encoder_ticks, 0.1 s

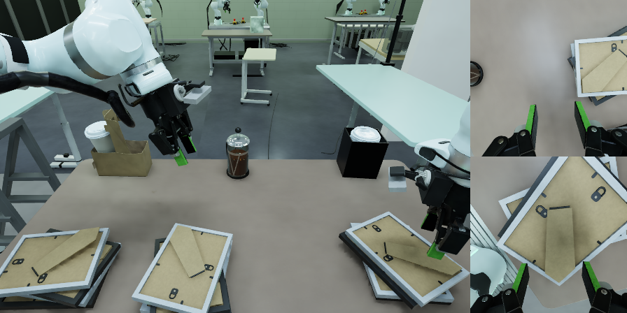R joints 18 -44 -8 -163 -6 118 -49, 301 -354 122, 1 0 -100, 92 -38 0, 72. L joints -43 -8 23 -119 -21 113 95, 470 161 222, -9 -35 -93, -97 25 -1, 52. Camera -68 47 565, 84 0 -54, 0 -100 0
2258,1549,1953,199,1977,3389,1494,72,1554,1958,2307,696,1815,3329,3129,52

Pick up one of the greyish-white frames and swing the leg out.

2257,1617,1947,174,1976,3480,1500,72,1554,1958,2307,696,1814,3330,3129,52
